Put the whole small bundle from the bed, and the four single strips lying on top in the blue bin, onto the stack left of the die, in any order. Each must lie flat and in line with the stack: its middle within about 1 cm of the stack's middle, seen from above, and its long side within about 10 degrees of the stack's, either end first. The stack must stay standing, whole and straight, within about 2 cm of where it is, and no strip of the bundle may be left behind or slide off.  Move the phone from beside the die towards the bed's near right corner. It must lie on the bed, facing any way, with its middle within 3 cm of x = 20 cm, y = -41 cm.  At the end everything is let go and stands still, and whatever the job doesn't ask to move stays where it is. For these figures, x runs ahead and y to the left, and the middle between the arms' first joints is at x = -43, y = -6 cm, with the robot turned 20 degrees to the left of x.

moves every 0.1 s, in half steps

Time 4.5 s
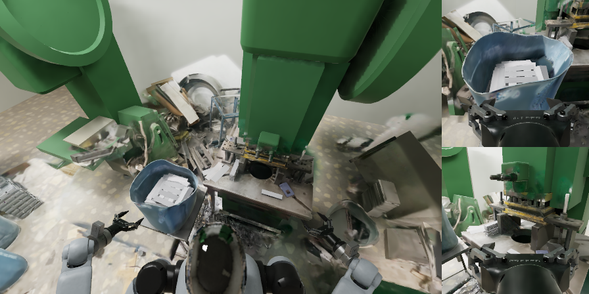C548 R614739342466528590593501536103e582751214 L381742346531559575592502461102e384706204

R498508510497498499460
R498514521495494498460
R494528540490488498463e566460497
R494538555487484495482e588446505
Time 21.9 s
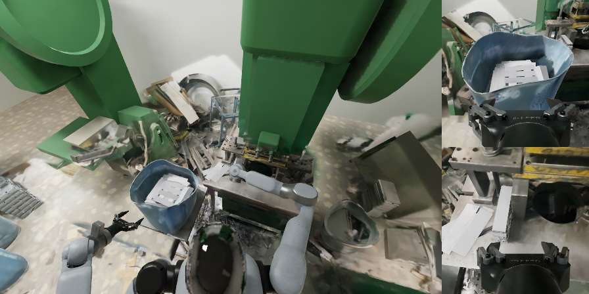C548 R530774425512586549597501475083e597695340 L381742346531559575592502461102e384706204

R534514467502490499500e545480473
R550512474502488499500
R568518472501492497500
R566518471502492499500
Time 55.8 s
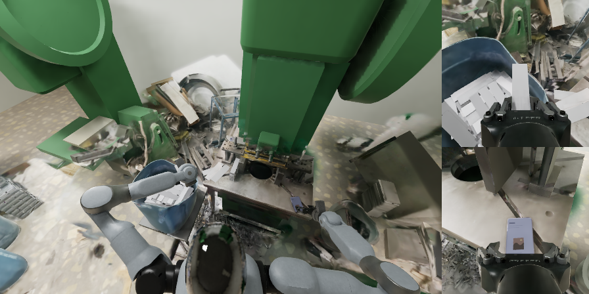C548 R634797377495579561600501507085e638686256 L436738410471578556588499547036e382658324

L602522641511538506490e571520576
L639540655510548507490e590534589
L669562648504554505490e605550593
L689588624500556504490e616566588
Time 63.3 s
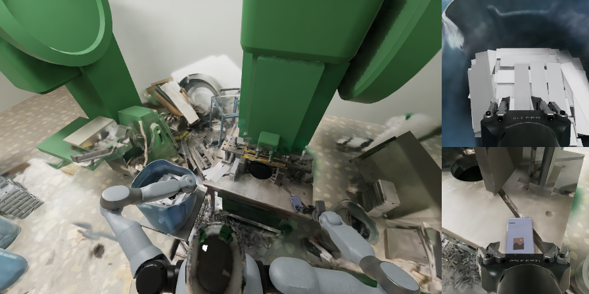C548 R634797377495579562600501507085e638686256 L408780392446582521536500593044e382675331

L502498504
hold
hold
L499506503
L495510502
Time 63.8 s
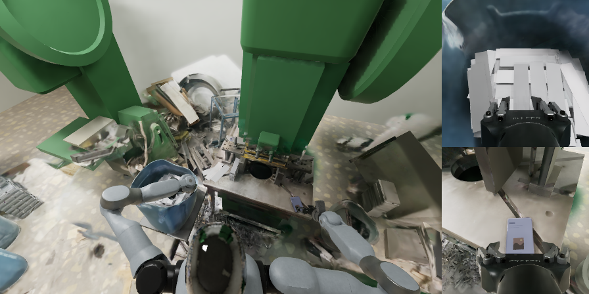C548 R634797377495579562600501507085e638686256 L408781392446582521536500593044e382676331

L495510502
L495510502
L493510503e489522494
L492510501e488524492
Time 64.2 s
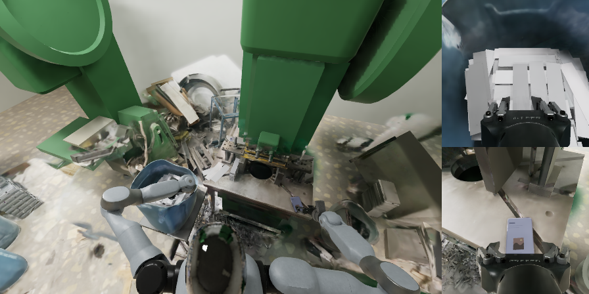C548 R634797377495579562600501507085e638686256 L407782393446582521536500593044e381678331

L496510500
L498504501
hold
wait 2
L496504502
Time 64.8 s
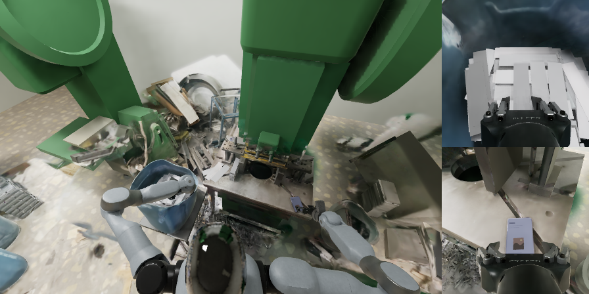C548 R634797377495579562600501507085e638686256 L406783393446582521536500593044e380679330

L495506502
L495508502
L495508502
L496506502
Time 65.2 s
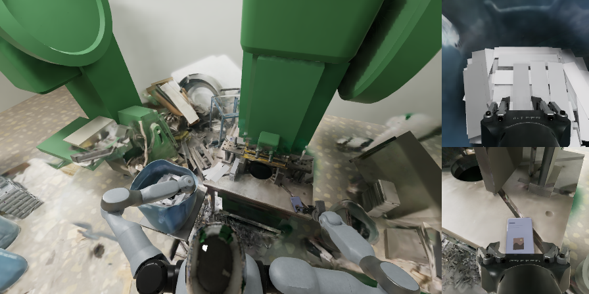C548 R634797377495579562600501507085e638686256 L406785393446582521536500593044e380680330

hold
hold
hold
L498500501500502500482
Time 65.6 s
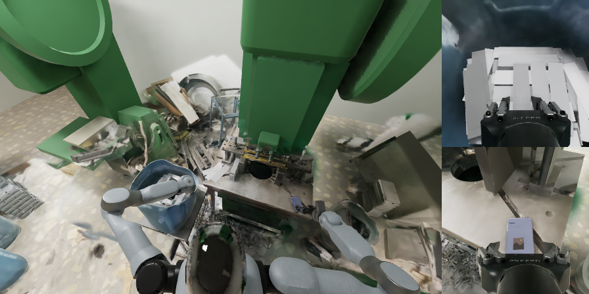C548 R634797377495579562600501507085e638686256 L405785393446582521536500593042e380680330

L498500501500502500482
L499500498500500500487
L502500499500500500491
L502500499500500500491
L500500500500500500491
L500490500
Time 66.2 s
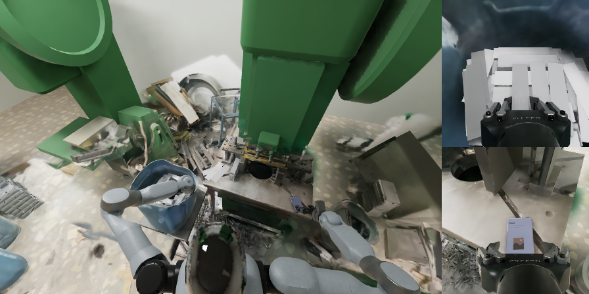C548 R634797377495579562600501507085e638686256 L405785393446582521536500593035e380680330

L502478499
L507462506500508500490
L509452511501514502490
L518426520503524501490
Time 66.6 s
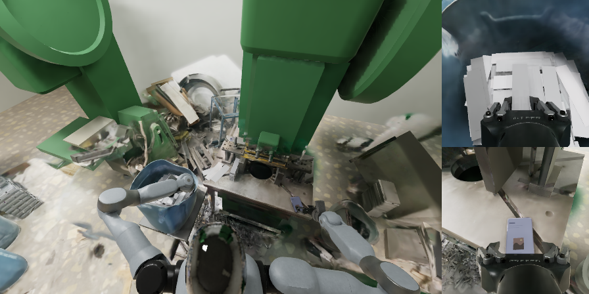C548 R634797377495579562600501507085e638686256 L407777395447581525543500590035e379676328

L524406524503532501490
L536400526503534501490
L546404524503536501490
L557412520503536501490
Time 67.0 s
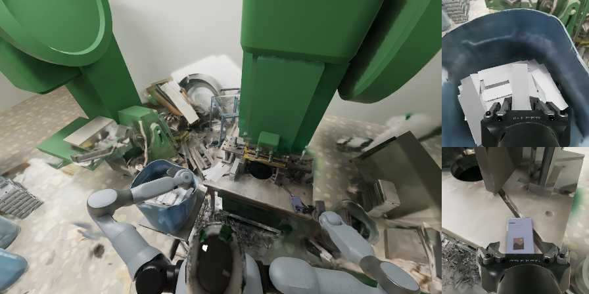C548 R634797377495579562600501507085e638686256 L414758400454580538564500577035e376669324

L566416515503534501490e508452492
L572418514503534501490e513450494
L571416517503536501490
L556436512501528502490
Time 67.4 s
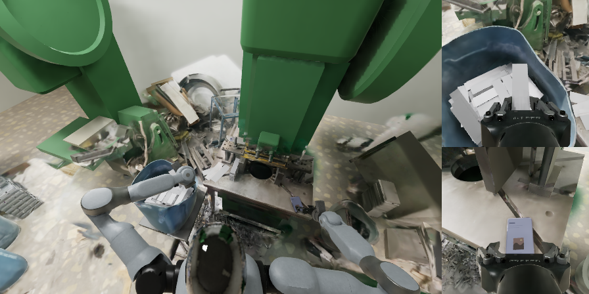C548 R634797377495579562600501507085e638686256 L427743402464580548580500560035e378661322

L544448511503522501490
L524474505502512499490
L508488503
hold
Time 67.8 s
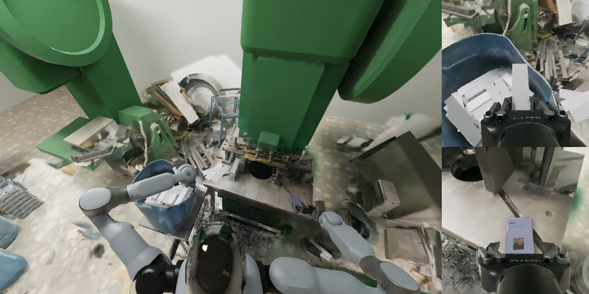C548 R634797377495579562600501507085e638686256 L431738403468579551584500554035e378659321

Le504490500
Le504490500
hold
hold
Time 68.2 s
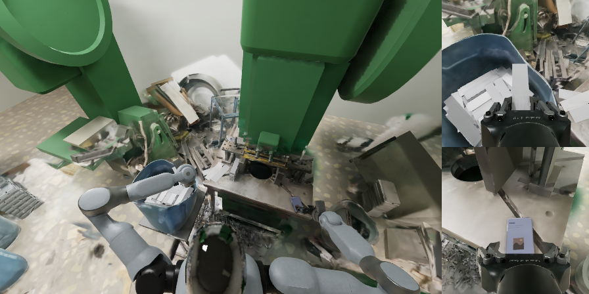C548 R634797377495579562600501507085e638686256 L431738403468580551584499554035e379658322

hold
L509500516501502502490e511498510
L534502557505514502490e526500530
L568508608511528504490e545510552
L603516642511538506490e567522573
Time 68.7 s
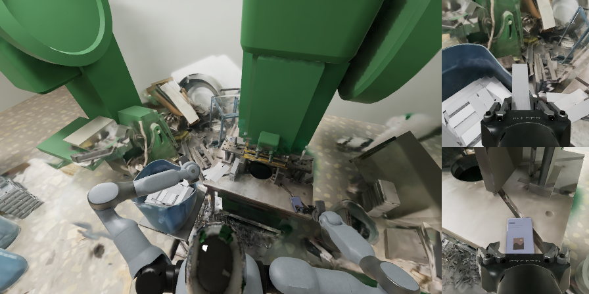C548 R634797377495579562600501507085e638686256 L442739418474576560592500540035e386660329

L642534656509548505490e589536587
L671556649506554504490e603552588
L689580624502556504490e612568584
L698604587495556502490e618580574
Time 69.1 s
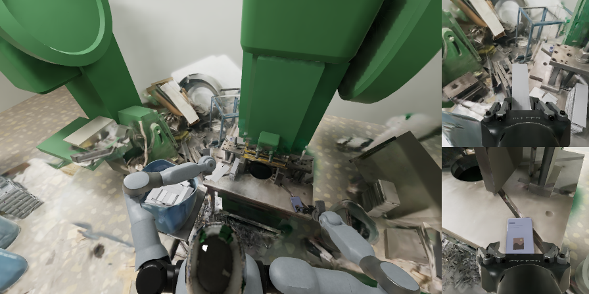C548 R634797377495579562600501507085e638686256 L480752445499573568600502499035e406671346

L690618549487552501490e617586557
L668622517485546500490e608586542
L638612495485536500490e595578526
L598592485485524500490e572562514
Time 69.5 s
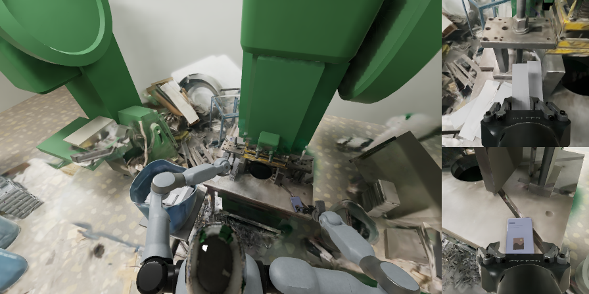C548 R634797377495579562600501507085e638686256 L514775446519580557594501466035e427686354

L558554487489514500490e544538506
L515518500e516514502
L499500507
L499498503
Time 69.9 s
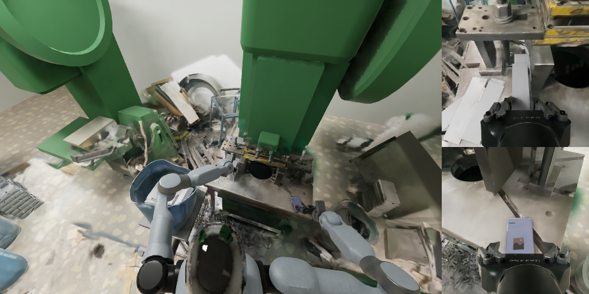C548 R634797377495579562600501507085e638686256 L519780445521582553593500462035e432690355

hold
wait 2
L506500513
L512502521
L519506538
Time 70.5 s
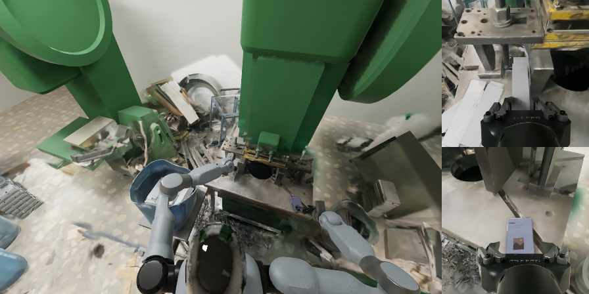C548 R634797377495579562600501507085e638686256 L521780448522582553592500462035e435690355

L523510547e569486502
L515514544e564482500
L501508541
L496508526
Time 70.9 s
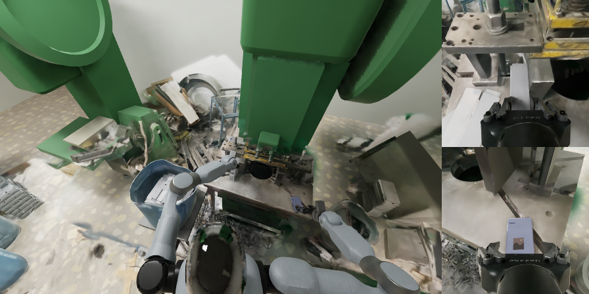C548 R634797377495579562600501507085e638686256 L525782454522582553593500462036e446689355

L494512511
L496510502
L500506500e506490499
L498502501500500500514e504490500
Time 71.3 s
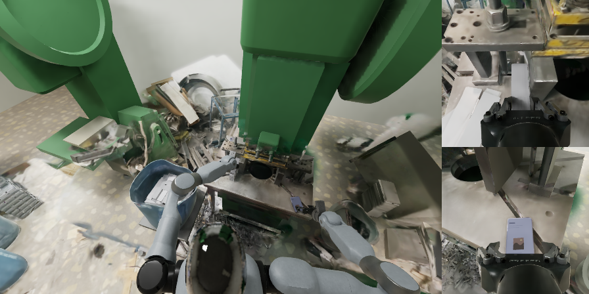C548 R634797377495579562600501507085e638686256 L525784455522582553593500462036e447690355

L497498503502500499510
L497498503502500499507
hold
hold
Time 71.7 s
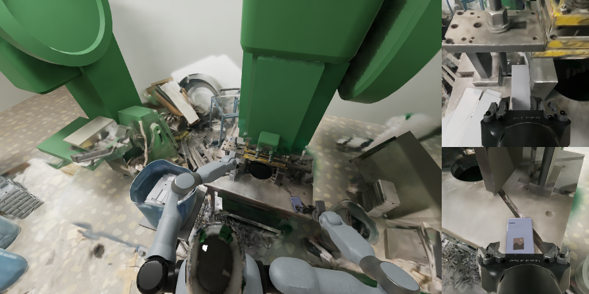C548 R634797377495579562600501507085e638686256 L525784455522582554593500462045e447689355

hold
L498488496
L498476495
L487444482
L476420467
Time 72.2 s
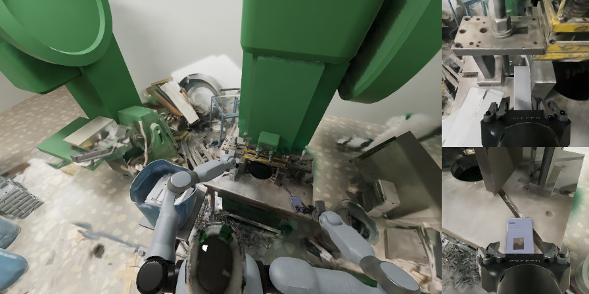C548 R634797377495579562600501507085e638686256 L522776453521582554593500463045e443685355

L487444475e466446498
L506484484e497474497
L507508490
L503504497
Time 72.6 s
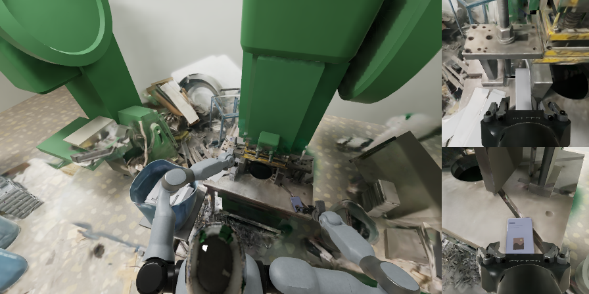C548 R634797377495579562600501507085e638686256 L521771451522581554593500463045e438678355

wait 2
L490494502501498502500e496496500
L460478513505490502500e477484497
L415452525512480501500e448466492
L367430531517470503500e418450484
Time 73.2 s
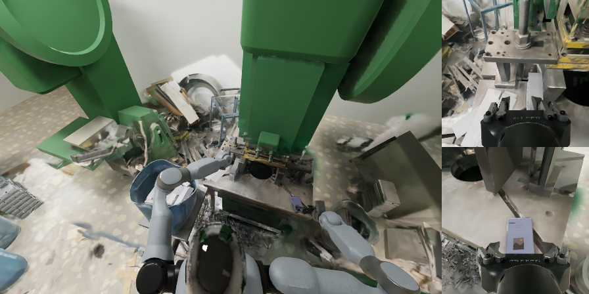C548 R634797377495579562600501507085e638686256 L509765455515578560596503473045e432674353

L336418516517464503500e401442474
L319412491516460502500e389436462
L303410465513454501500e380436446
L301420431511448500500e379444434
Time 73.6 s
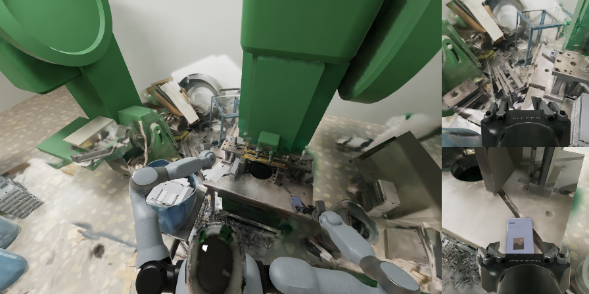C548 R634797377495579562600501507085e638686256 L468746453492571570600505507045e409662344

L311434400505448498500e381452424
L328452373500450496500e388462416
L350464359499454494500e398474414
L381480356497460493500e411486419
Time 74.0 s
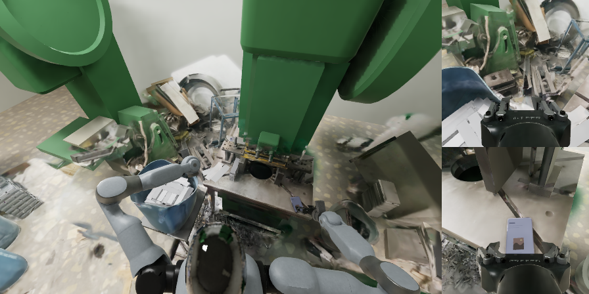C548 R634797377495579562600501507085e638686256 L433737428469571564590501543045e388655329

L412494366493466494500e432496430
L442500394493476494500e451500449
L471502434496488495500e470500467
L488500473e487500486
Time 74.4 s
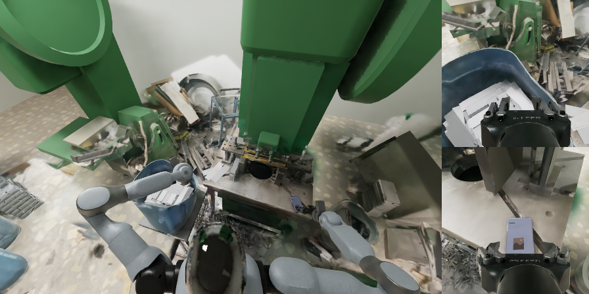C548 R634797377495579562600501507085e638686256 L422736410462574556583500556045e378655319

L498500495
hold
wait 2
L493514503499492498500e505508511
L481558511498474495500e515530535
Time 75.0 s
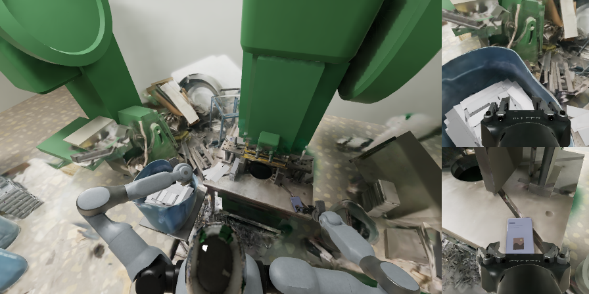C548 R634797377495579562600501507085e638686256 L421739410461575554580499561045e379657321

L471614513493456490500e528562564
L465658505491442489500e536590576
L462672488491438489500e538606571
L471658474490446493500e534600553
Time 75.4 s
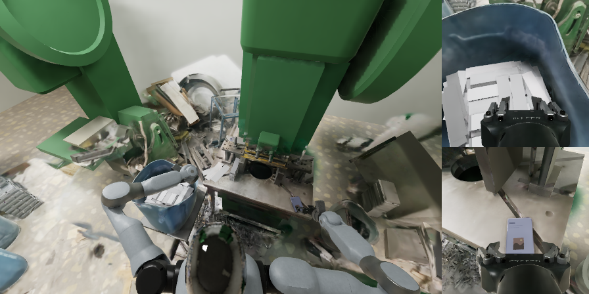C548 R634797377495579562600501507085e638686256 L414769409450581531551498586045e385672333

L480606476492462497500e523570531
L495544494497484499500e513532514
L500506504
L504498505
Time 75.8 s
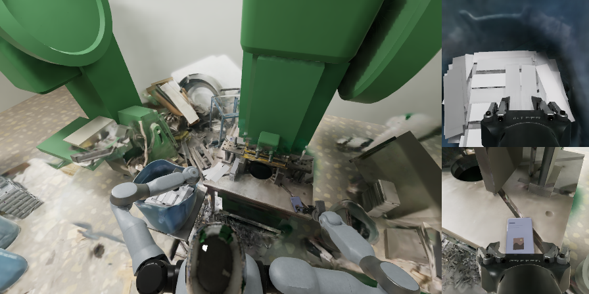C548 R634797377495579562600501507085e638686256 L412779406447582523540500592045e388680337

L503498503
L503498503
hold
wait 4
L495510502
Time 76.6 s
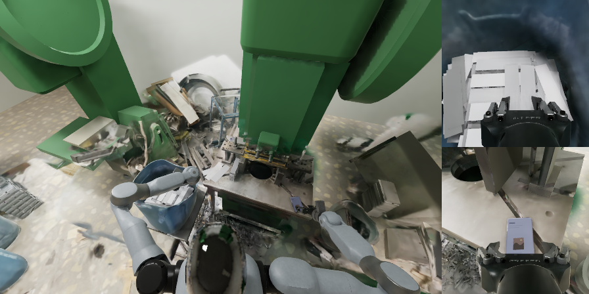C548 R634797377495579562600501507085e638686256 L413779407447582523540500592045e388680337

L491518504
L489520505
L490512502
L492508501
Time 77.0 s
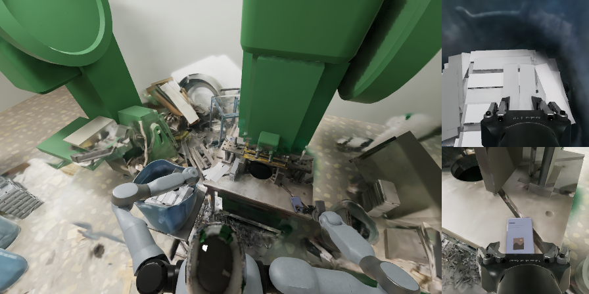C548 R634797377495579562600501507085e638686256 L412782408447582524540499592045e388682337

L492508501
L490510502
L489510500
L491508500
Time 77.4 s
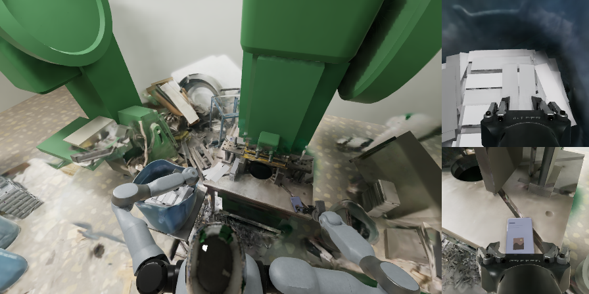C548 R634797377495579562600501507085e638686256 L411783408447582524540499592045e388682337

L495508498
L497512497
L496512495
L495510494
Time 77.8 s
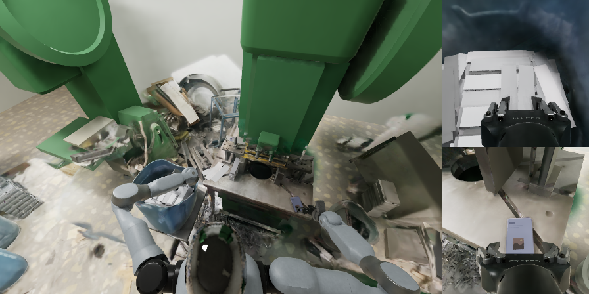C548 R634797377495579562600501507085e638686256 L410783409447581524540499591045e387683337

L497510493
L497510493
L497508493
L497508493
L497510493
L497510493
L497508493
L497508493
L497510493
L497510493
L497508493
L497508493
L492498492
L489486494
L467488495
L453492499500498500500
L461498496
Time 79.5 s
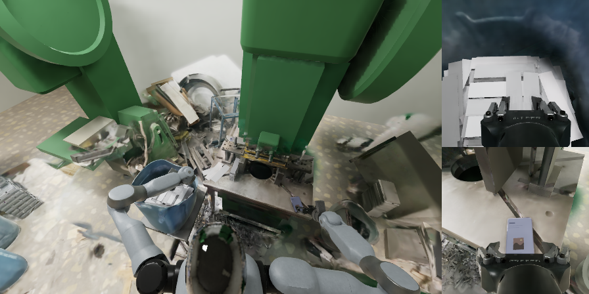C548 R634797377495579562600501507085e638686256 L404782408447582523539500592045e384682334

L469498499
L470496500
L469498499500498500500
L475498498
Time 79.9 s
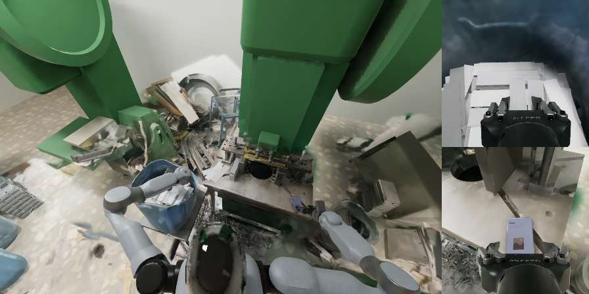C548 R634797377495579562600501507085e638686256 L399782408447582523539499592045e382682332

L479498498
L482498499
L486500502
L486502502
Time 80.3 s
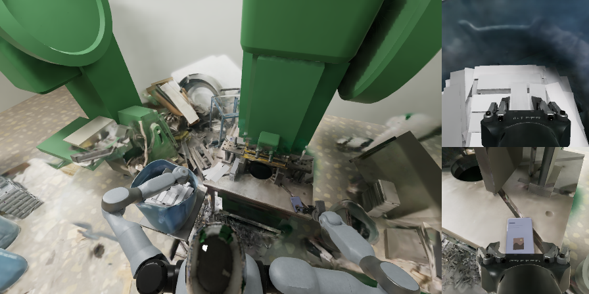C548 R634797377495579562600501507085e638686256 L397782409447582523539499592045e380682330

L485502500
L484502498
L484502498
L488502499
